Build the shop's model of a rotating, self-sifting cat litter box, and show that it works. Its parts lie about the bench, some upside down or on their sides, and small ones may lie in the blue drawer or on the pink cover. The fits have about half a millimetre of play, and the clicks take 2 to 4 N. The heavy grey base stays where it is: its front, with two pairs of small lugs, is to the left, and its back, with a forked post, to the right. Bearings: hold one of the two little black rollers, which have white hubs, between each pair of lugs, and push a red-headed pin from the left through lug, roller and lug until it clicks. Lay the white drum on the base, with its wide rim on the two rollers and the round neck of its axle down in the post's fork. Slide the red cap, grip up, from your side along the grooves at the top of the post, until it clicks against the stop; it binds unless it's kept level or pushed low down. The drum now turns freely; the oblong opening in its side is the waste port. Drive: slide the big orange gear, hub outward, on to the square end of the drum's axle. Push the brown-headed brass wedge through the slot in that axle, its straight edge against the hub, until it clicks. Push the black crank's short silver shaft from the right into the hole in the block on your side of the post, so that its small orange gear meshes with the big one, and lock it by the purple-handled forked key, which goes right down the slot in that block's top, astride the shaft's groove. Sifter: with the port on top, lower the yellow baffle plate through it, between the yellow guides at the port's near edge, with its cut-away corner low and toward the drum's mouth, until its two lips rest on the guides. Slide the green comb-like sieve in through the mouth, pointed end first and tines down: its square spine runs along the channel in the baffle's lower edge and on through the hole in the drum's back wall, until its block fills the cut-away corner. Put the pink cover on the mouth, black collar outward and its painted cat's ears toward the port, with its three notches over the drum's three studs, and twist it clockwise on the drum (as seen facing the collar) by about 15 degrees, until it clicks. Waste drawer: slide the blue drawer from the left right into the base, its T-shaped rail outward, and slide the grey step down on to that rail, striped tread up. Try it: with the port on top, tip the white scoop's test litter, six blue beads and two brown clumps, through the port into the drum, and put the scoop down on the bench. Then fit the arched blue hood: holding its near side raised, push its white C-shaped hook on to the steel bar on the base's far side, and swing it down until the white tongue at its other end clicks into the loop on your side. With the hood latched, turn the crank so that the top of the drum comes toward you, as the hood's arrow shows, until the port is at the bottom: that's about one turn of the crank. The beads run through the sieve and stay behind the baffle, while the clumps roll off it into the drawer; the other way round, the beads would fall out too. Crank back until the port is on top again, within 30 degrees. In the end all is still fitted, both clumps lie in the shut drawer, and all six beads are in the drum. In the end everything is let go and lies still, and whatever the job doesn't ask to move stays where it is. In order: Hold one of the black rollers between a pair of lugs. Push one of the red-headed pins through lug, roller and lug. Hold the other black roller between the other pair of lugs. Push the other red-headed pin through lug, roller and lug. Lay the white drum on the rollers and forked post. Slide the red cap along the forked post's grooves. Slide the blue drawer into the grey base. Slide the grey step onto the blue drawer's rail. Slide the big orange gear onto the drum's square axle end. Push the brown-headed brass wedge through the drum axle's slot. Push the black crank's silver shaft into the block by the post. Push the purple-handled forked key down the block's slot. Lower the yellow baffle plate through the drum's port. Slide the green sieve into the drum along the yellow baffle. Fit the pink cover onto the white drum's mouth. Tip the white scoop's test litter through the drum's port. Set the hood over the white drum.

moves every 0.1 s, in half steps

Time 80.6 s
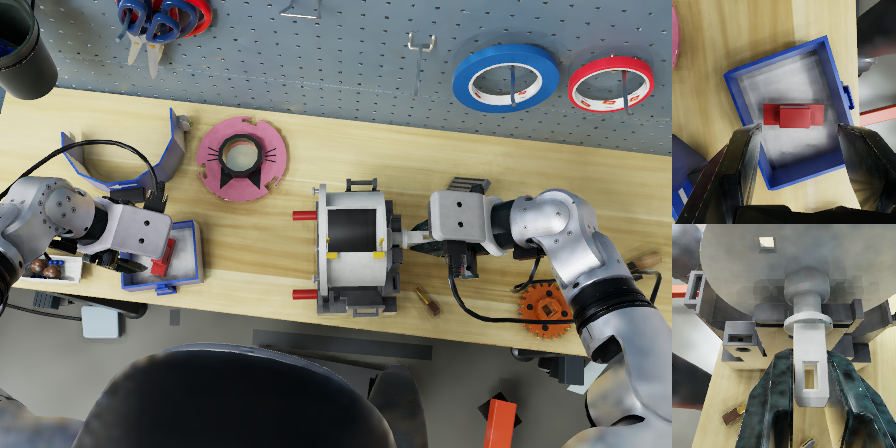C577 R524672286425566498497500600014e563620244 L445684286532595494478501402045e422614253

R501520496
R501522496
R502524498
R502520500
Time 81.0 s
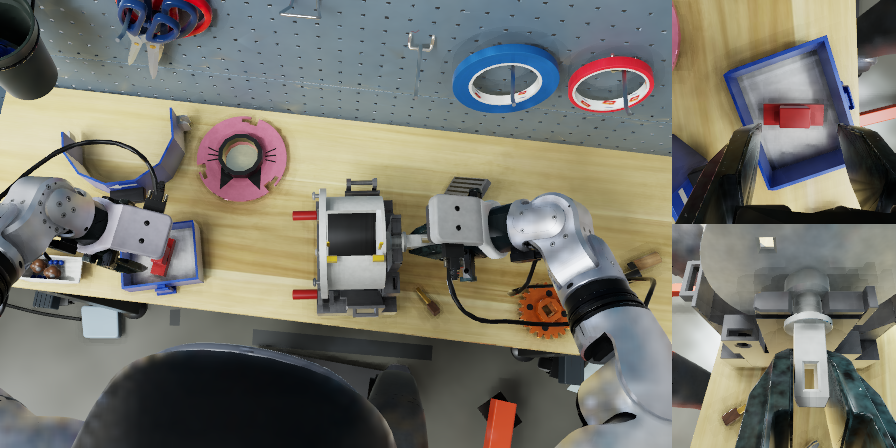C577 R524674285425566498497500600014e562622244 L445684286532595494478501402045e422614253

R502520498
R502520498
R502518498
R504514497
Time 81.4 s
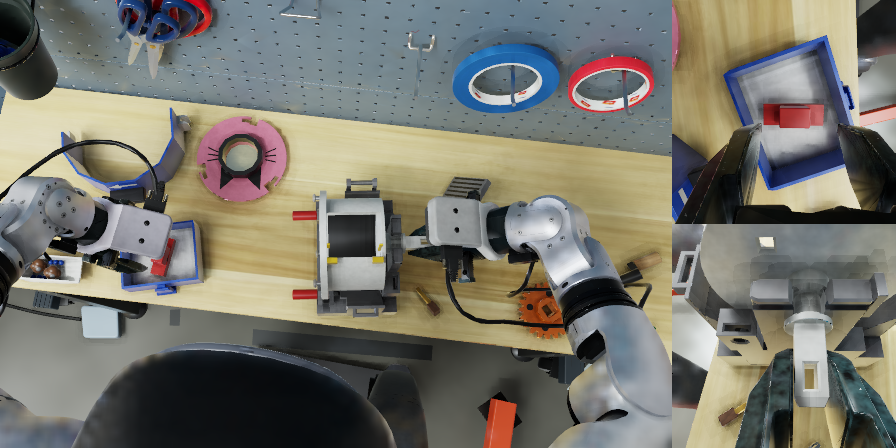C577 R524676285425566498497500600014e560623244 L445684286532595494478501402045e422614253

R501510496
R501508496
R501506496
R501506496
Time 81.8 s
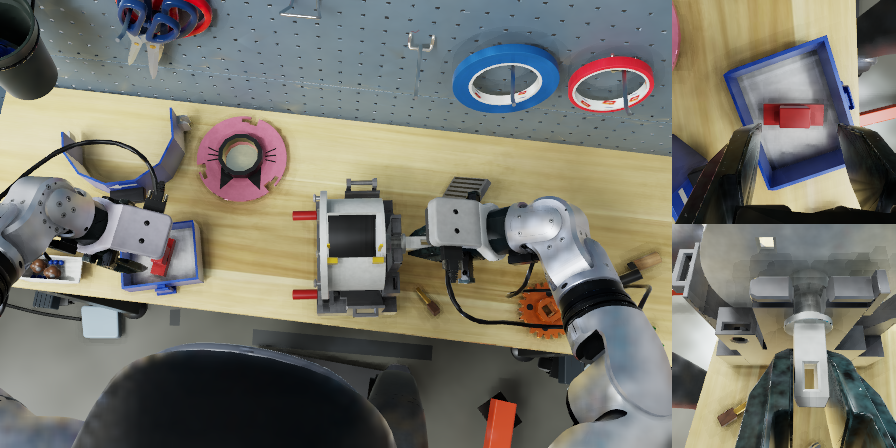C577 R524677285425566498498500600014e560623244 L445684286532595494478501402045e422614253

R501506496
R502506498
R502504498
R502504498
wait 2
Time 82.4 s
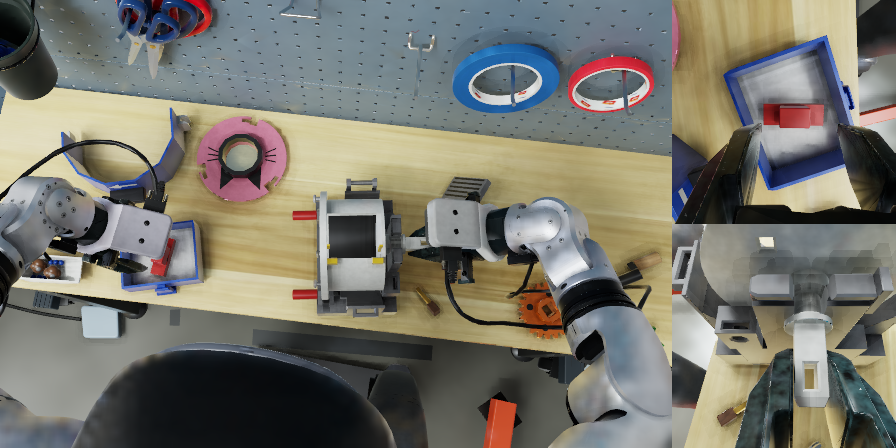C577 R524677285425566498498500600014e560623244 L445684286532595494478501402045e422614253

hold
hold
R500500500 L498512502
L498522502
R500500500500500500514 L494530503
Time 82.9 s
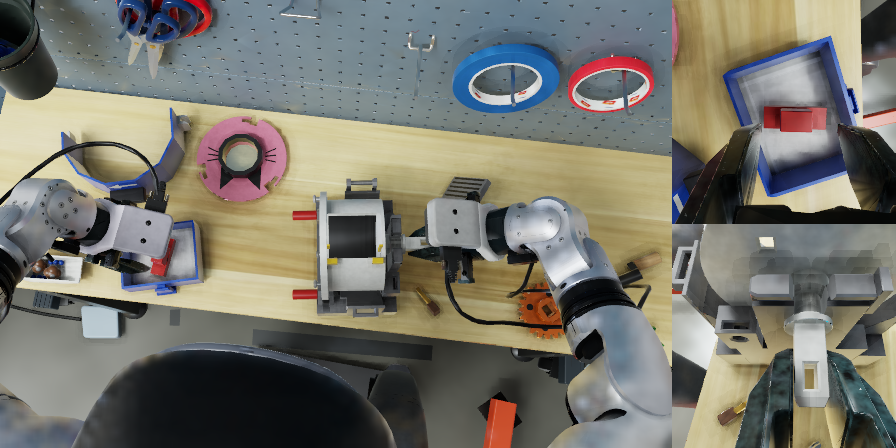C577 R524677285425567498497500600015e560623245 L445686286533594494479501402045e423616253

R500500500500500500514 L492534501500502500500
R500498500500500500511 L494534501
R498496502 L492532501
R509490503 L492522501
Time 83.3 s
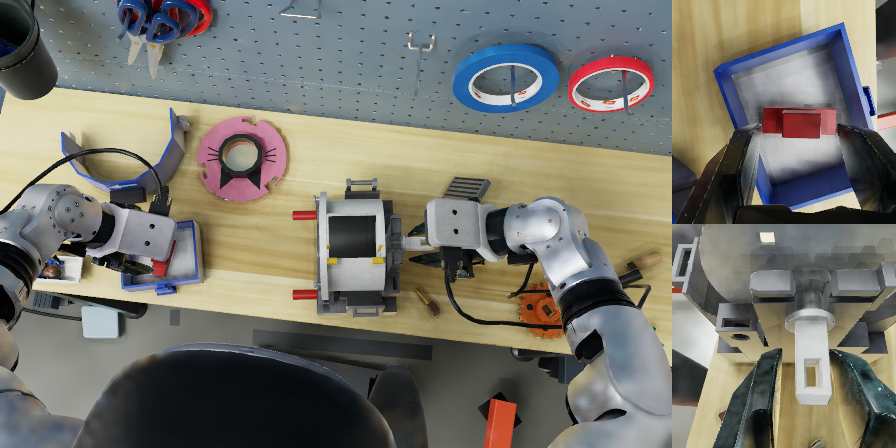C577 R524677285426567498498501600026e560623245 L445692286534594494479502402045e427620254

R519486503 L494514499
R523484504 L496510499
R515486506 L500506498
R513488504 L502504498
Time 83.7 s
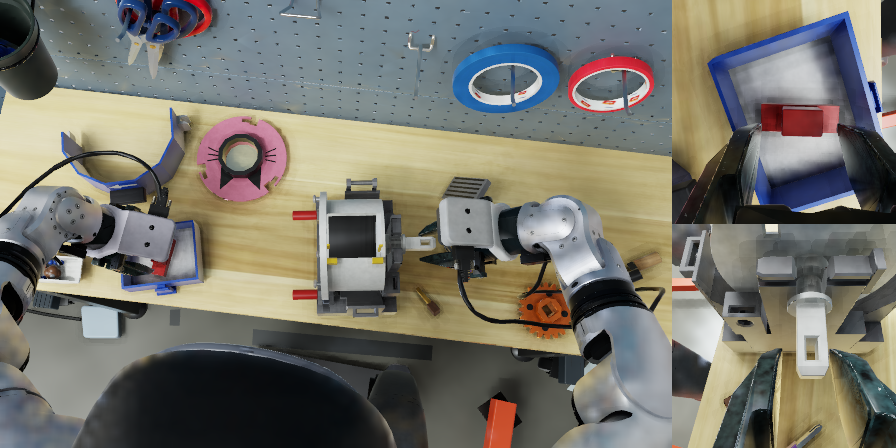C577 R527676285426567497497501600026e561622244 L444693286534594495480502402045e428621255

R513488504
R515486506
R515486506
R517486505
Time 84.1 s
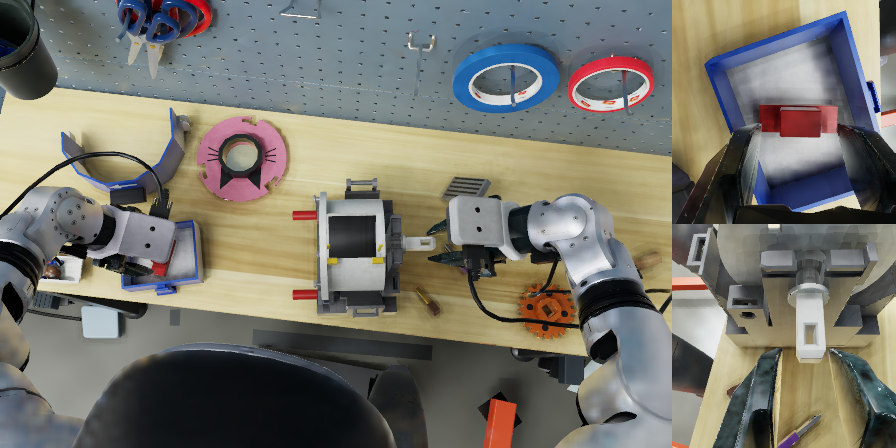C577 R530675285426567497497501600026e562621244 L444693286533594494479501402045e428621255

R513488504
R507492505
R503492506
R501494506
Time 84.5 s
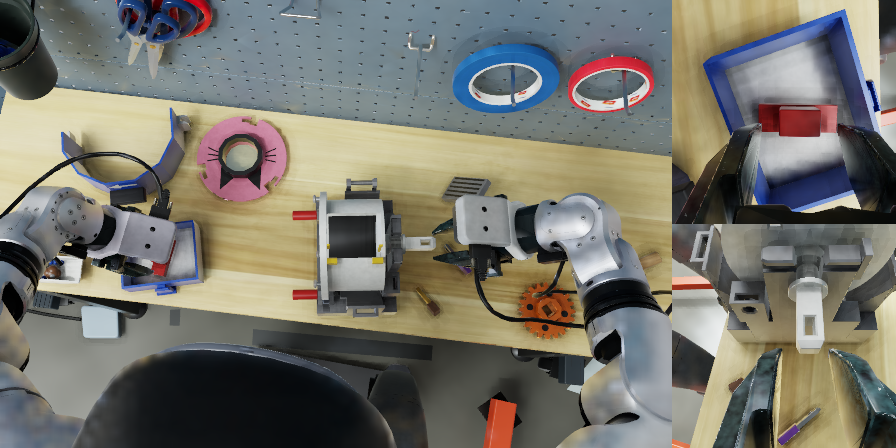C577 R531674285426567497497501600026e562621244 L444693286533594494478501402045e428621255

R501494504
R501494504
R501496504
hold
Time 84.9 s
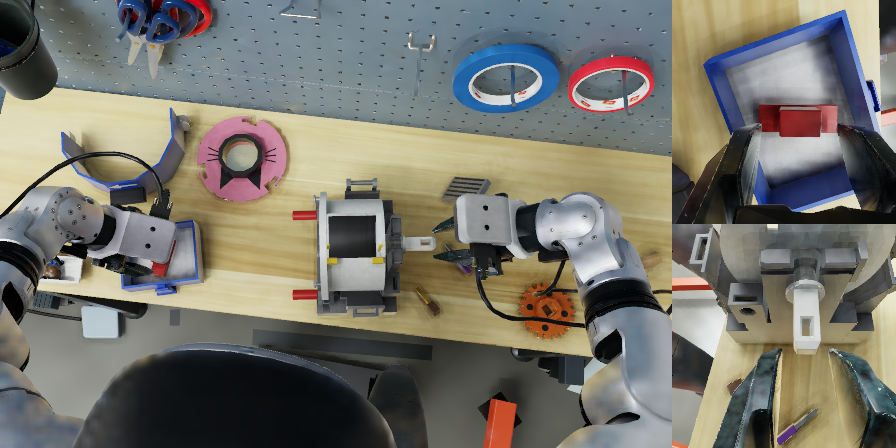C577 R531673285426567498498501600026e562621244 L444693286533594494478501402045e428621255

hold
hold
hold
L500500500500500500460
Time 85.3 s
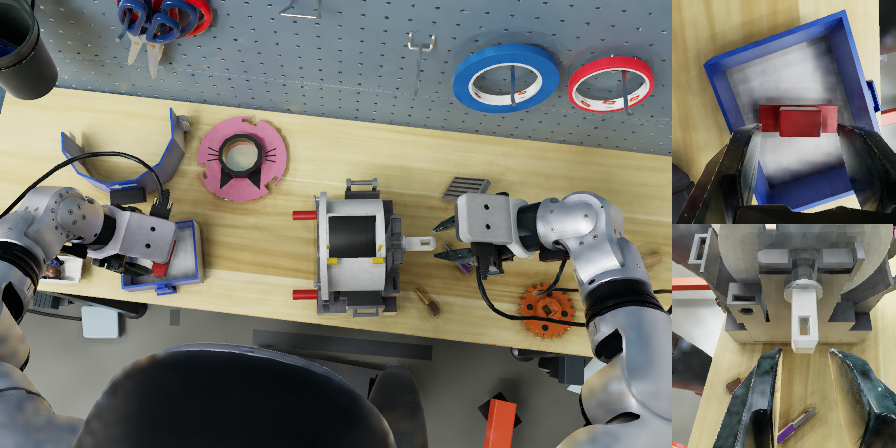C577 R531673286426567498498500600026e562621244 L444693286533594494478501402038e428621255

L500500500500500500460
L500500500500500500470
L500500500500500500477
L500500500500500500477
L500500500500500500477
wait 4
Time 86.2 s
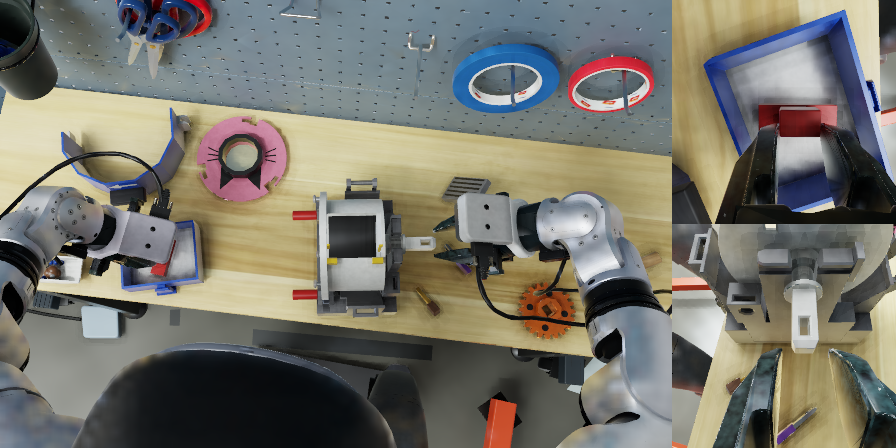C577 R531673286426567498498500600026e563620244 L444693286533594494478501402023e428621255

R483474497501498492511 L500490500
R468450493501496482511 L500482500
R435416488497492470506 L506464499499500496490
R412402484495492466500 L510452500499498494490
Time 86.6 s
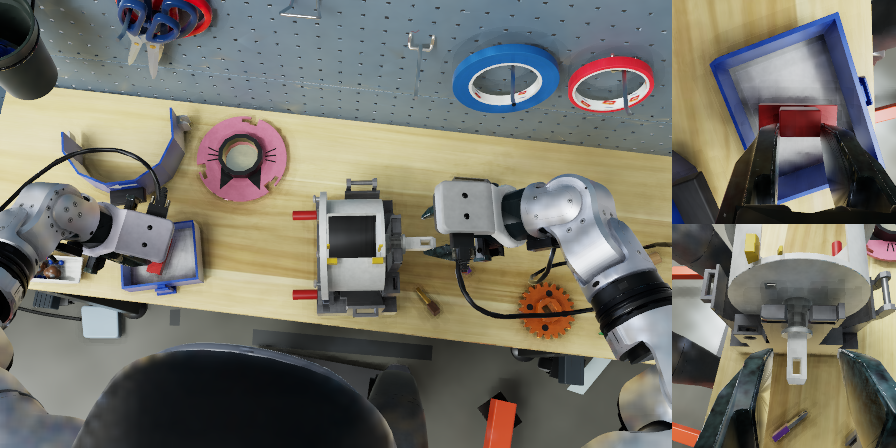C577 R524662286434575497495499600037e566614244 L443690286532595494477502403023e426618254

R387420490482504489500 L548420508499498472490
R372448498470518513500 L585398513501498453490
R378474512467528532500 L608384517501498441490
R396480521469530535500 L610380517498498439490
